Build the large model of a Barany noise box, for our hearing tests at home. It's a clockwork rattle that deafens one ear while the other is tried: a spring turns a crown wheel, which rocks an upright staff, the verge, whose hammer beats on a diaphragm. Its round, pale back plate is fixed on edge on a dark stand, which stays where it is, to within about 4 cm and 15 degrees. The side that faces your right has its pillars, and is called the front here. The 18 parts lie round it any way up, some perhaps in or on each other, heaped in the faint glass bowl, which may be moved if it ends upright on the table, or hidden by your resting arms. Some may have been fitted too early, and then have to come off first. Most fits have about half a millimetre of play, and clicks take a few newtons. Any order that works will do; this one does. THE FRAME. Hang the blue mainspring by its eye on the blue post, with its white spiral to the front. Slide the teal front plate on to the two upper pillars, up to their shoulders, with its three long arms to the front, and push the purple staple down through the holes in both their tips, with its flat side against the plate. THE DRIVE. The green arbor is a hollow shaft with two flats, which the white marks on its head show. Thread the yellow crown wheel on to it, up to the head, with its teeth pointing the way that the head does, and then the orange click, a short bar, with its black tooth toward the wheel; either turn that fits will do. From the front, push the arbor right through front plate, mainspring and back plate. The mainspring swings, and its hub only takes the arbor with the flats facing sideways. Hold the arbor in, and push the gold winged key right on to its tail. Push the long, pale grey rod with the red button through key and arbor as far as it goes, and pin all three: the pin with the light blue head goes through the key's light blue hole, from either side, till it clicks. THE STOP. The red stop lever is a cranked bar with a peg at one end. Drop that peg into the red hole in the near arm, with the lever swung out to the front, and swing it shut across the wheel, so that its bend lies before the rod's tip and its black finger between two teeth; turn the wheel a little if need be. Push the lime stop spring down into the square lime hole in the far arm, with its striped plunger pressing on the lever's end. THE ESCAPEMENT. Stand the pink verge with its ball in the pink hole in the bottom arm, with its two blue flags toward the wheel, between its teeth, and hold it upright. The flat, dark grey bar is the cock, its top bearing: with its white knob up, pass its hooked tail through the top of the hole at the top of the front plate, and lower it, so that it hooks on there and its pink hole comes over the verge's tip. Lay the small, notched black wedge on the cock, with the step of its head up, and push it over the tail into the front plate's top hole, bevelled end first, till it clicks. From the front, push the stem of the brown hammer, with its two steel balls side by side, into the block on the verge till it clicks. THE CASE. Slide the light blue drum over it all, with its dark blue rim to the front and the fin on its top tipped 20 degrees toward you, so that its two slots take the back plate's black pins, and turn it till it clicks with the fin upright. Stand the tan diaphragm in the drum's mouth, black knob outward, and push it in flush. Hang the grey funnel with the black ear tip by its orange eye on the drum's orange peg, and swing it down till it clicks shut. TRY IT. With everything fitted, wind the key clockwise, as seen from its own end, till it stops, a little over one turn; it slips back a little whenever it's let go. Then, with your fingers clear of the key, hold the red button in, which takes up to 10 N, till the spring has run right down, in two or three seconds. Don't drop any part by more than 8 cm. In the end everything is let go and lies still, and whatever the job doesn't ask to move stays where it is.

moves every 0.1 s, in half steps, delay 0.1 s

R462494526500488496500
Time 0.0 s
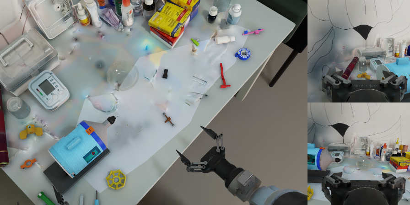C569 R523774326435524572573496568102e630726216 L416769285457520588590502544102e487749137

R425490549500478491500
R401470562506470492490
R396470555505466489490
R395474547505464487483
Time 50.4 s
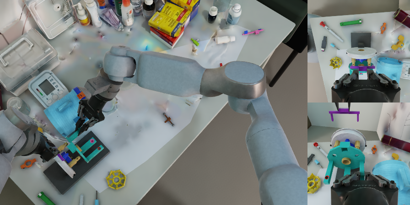C569 R438793332447570452432498573011e558720341 L431760313510599511432499573021e418631230

R494500495
R496500495
R496500495
R495500493
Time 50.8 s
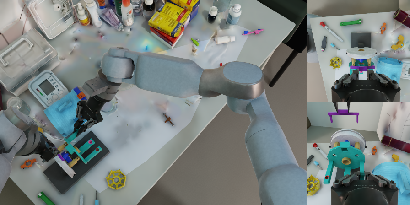C569 R437793331447570452432498574011e557720341 L431760313510599511432499573021e418631230

R495500493
R496500495
R496500495
hold
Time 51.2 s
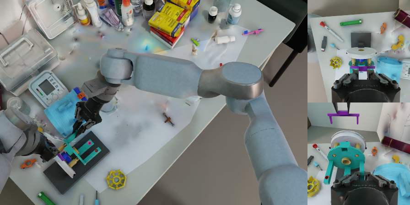C569 R436792331447570452432498573011e556721341 L431760313510599511432499573021e418631230

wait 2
R496500495
R491500491
R493500492
R493500492
R491498491
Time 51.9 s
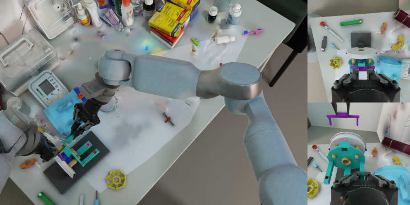C569 R435792329447570452432498573011e556721341 L431760313510599511432499573021e418631230

R493498492
R496500495
hold
hold
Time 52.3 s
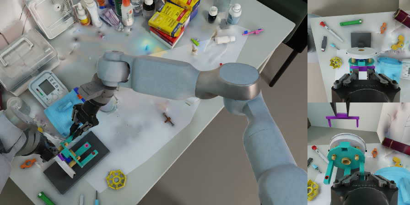C569 R434792329447570452432498573011e555721341 L431760313510599511432499573021e418631230

hold
R498498499501500498515
R498498499501500498515
R498498499500500500513
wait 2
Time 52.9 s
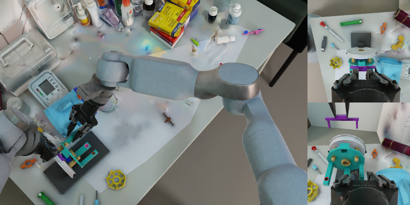C569 R433792328447570452432499573025e555721341 L431760313510599511432499573021e420631232

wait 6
R508492506 L520514517493500510490
R516482513 L539528533484498519490
R514478516 L547526540484502519490
R520462526502500501505 L520526526489500512490
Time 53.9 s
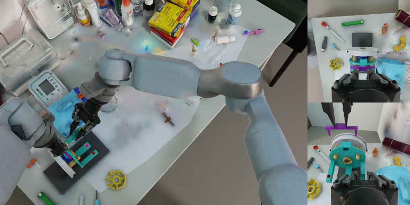C569 R436790330447570452432499574025e557719342 L437765317501600502432499573021e425632241

R532452534502500501505 L503530515493498510490
R528456537 L501528507494500508490
R527466532500500500511 L502520505
R527474527500498500511 L498512504
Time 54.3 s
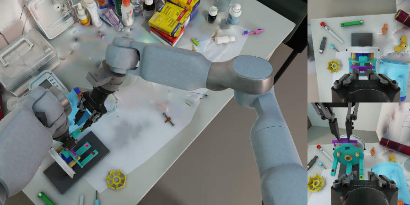C569 R442783335448570452432499573032e562716344 L438770319496600497432499573021e430635249

R525478531502500501508 L496510500
R520482526 L497508501
R517484520 L497508501
R512484515 L497508501
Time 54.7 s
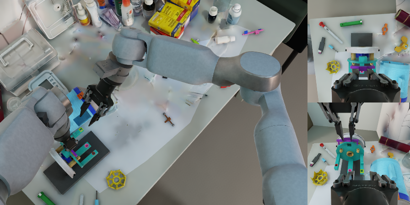C569 R447780340448571452432499573040e566714345 L438771319496600497432499573021e430636250

R509488513 L497506501
R504492509 L497504501
R500494504 L497508501
R498494504 L497512501
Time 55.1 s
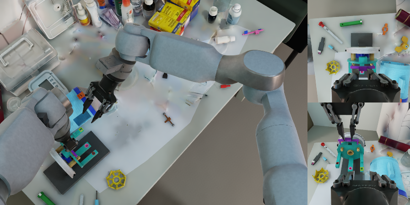C569 R448779342448571452432499573040e567713345 L438772319496600497432499573021e430637250

R498496504 L496516500
R499496502 L497514501
R499496502 L497508501
hold
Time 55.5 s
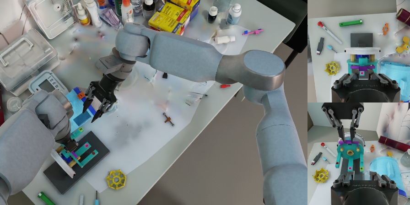C569 R448779342447571452432499573040e567713345 L438775318495600497432499573021e429638251

hold
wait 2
L497506501
L496510503
L497512501
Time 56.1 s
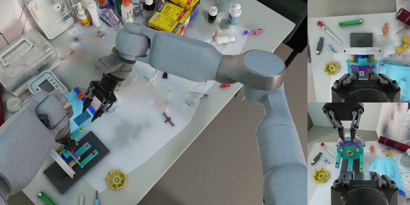C569 R448778342447570452432499573040e567713345 L437775319496600497432499573021e429639251

L497510501
L500508500
L500508500
L499508502
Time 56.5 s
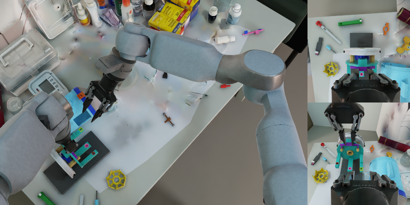C569 R448778342447570452432499573040e567713345 L437777319496600497432499573021e428640252

L499508502
L499504502
hold
hold
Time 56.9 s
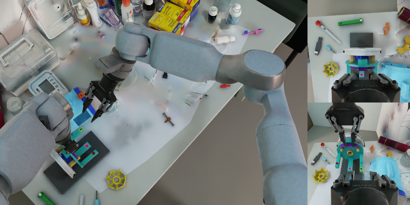C569 R448778342447570452432499573040e567713345 L437778319496600497432499573021e428641252

hold
L499506502
L500512500
L500510500
L500508500
L499512502
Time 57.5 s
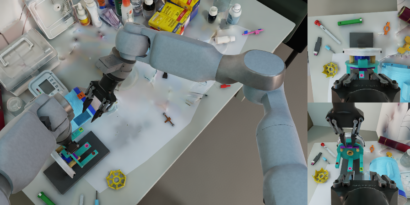C569 R448778342447570452432499573040e567713345 L437780319496600497432499573021e428642253

L499510502
hold
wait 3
L500502500500500500514
L500502500500500500511
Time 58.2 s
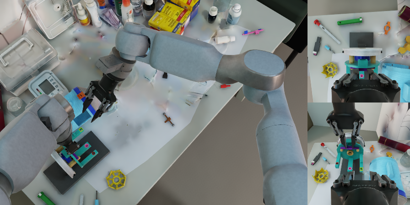C569 R448778342447570452432499573040e567713345 L437781319496600497432499573022e428642253

L500502500500500500509
L501500498
hold
hold
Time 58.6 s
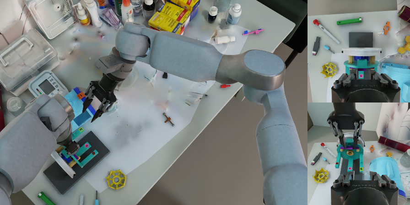C569 R448778342447570452432499573040e567713345 L437782319496600497432499573031e428642253

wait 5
L500482500
L500464500
L499436502502492501500
L501420498502482501500
L497426489503464499500
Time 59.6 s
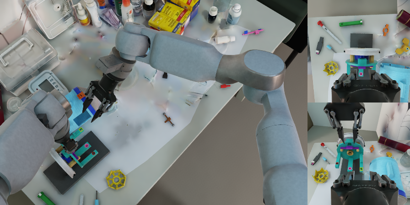C569 R448778342447570452432499573040e567713345 L437771319495600497427498568031e429636249

L491444478503448499500
L480472460503442499500e517454466
L472488450502444501500e523454469
L459512434501444503505
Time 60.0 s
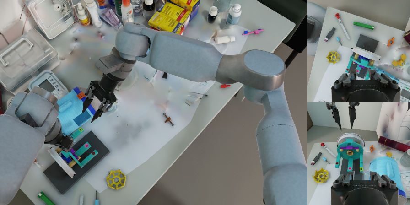C569 R448778342447570452432499573040e567713345 L433763313498600499406498534031e430629242

L463526427502442501505
L460546419500442500506
L460556419500442500500
L460570419500442500500
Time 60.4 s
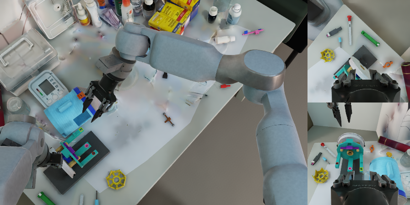C569 R448778342447570452432499573040e567713345 L425771299498600500400498491037e428627238

L463578423498442499500
L468588425499442497500e440550490
L468592434501442498500e429562484
L481596445499442497500
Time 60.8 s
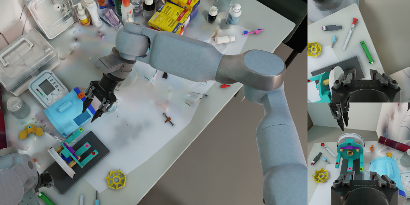C569 R448778342447570452432499573040e567713345 L417788286499600501413499450037e421634237

L486596461501442498500
L489590478500456500500
L489586486500468500500
L496548500500484500500e475548505
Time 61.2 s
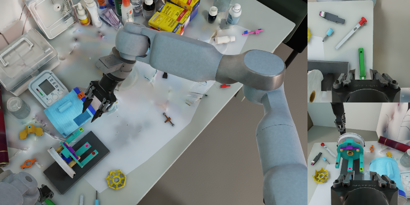C569 R448778342447570452432499573040e567713345 L415806280499600501434500425037e414646239

L499514502e484520492
L498496508
hold
hold
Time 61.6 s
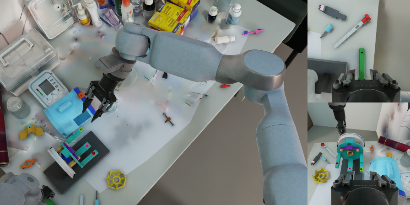C569 R448778342447570452432499573040e567713345 L415808280499600501436500423037e411651240

hold
L500516500
L501530503
L504534500
L503520504
L502516505
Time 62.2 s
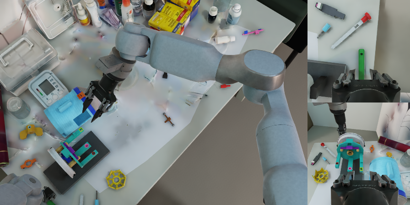C569 R448778342447570452432499573040e567713345 L415813280499600500436500423037e411655242

L500516504
L501518503
L501516503
L503510504
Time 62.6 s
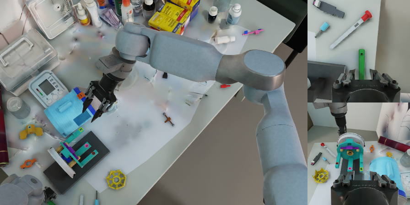C569 R448778342447570452432499573040e567713345 L415816280499600500436500423037e410657243

L503510504
L503514504
L502512501
L501504503502500501462
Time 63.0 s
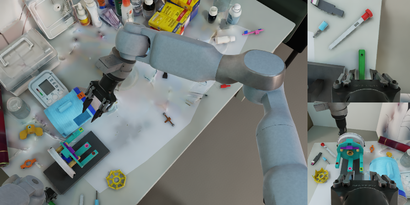C569 R448778342447570452432499573040e567713345 L415818280499600500436500423037e410659244

L500500504502500501462
L504502500500502500473
L504502500500502500483
L504500500500500500483e496504495
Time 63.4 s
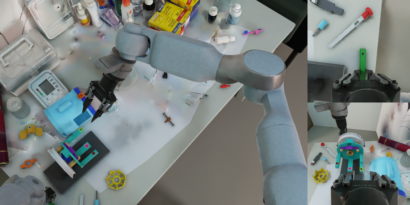C569 R448778342447570452432499573040e567713345 L414818281498600501436500423017e410659244

L505500498500500500483e494504495
hold
hold
hold
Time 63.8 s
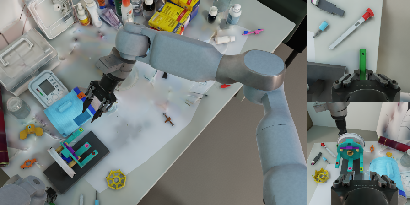C569 R448778342447570452432499573040e567712345 L415818281498600501436500423017e410659244

hold
R533488506508478502500 L500494500
R567474514518456505500 L500486500
R586464530522452505500 L499470502
R593460529521454502500 L499460502
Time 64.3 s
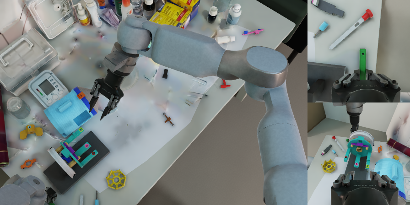C569 R460774344458574447416490553040e568707346 L415816281498600501436500423017e410656242

R589472519521452497500 L513436488503510504490
R582482511522450496500e505442512 L527416473504520509490
R541516490515466497500e494454508 L553410471506530514490
R511542479509482496500 L570412473507536517490
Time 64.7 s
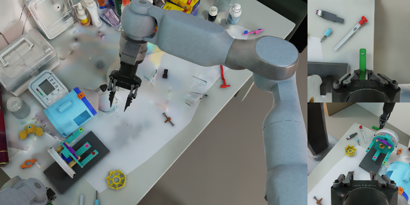C569 R474770347475582448404485523040e570700348 L418801279491599506427498432017e414644238

R503536477503492495500 L589420489510540516490e535438484
R499514488 L593428507511540517490e531454491
Re495468504 L599444530515540514490
Re493458505 L597452547518540514490
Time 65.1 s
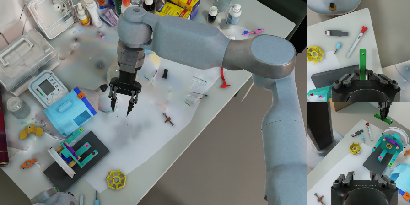C569 R474775343478582447403487520040e569698348 L436786281482596519411492454017e421634237

R504502505 L591466560518538514490e520506535
L588476570517538511490e506526537
L585490579519536507490
Re494464504 L576494588521534506490
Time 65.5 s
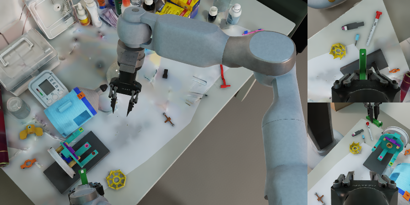C569 R475775344479583448403487519040e568693349 L454780296482591537403489479017e425637245

Re492458503 L565504594521534506490e496554543
R504500505 L556508601522532505490e476568535
L545518601522530500490
L537520609524532501490
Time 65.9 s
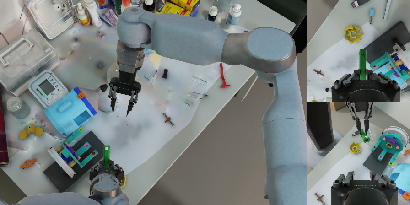C569 R474775344479583448403487519040e567689349 L467782315491583555401488502017e425647254

Re493466501 L519532608524530501490e474578520
Re491462500 L507540609525530499490e452596507
R504500505 L491528565514514498490
L487508525
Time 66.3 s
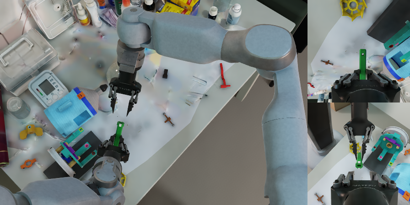C569 R474775344479583448403487520040e566686349 L471788332503574567403487519017e422658258

L497496505
L498498504
L498498504
L498498504
